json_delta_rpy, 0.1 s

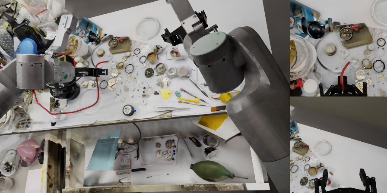R 459 -210 148, 79 15 -59, 17 -98 -2, 70. L 507 89 27, 33 -22 -92, -46 -89 5, 4. Camera 73 -236 702, 39 25 -89, -22 -91 -36

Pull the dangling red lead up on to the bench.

{"left": {"grip": 0.00}}
